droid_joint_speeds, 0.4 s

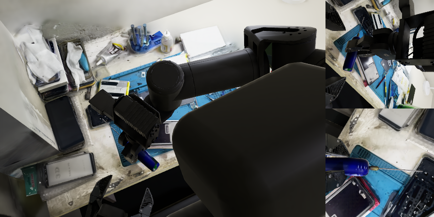R joints -55 -13 85 -93 -139 38 -79, 266 91 43, -5 11 -99, 47 -88 -12, 26. L joints 79 11 8 -156 -15 10 -32, 176 139 151, 64 -50 -58, -66 -74 -9, 85. Camera 64 102 862, 33 -14 -93, -39 -92 0

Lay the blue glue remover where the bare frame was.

[-0.09, 0.19, 0.21, 0.22, 0.03, -0.11, 0.20, 0.93, 0.43, -0.26, 0.12, 0.19, 0.61, -0.58, 0.56, 0.21]
